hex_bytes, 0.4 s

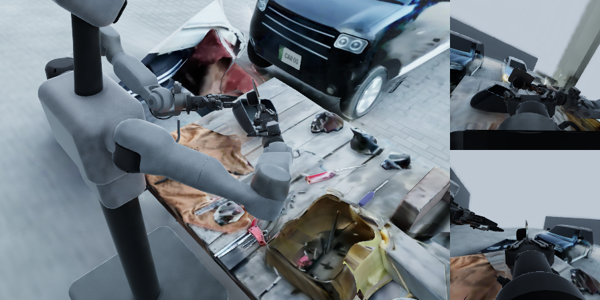R 134 812 1187, -15 -1 99, 97 -20 15, 5. L 37 789 1167, 98 9 16, 18 -36 -91, 89. Camera 1029, 0 66 75, 100 0 0

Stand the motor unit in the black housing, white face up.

77C8728AC8E876C4BBFFF7548267A880C79F799000
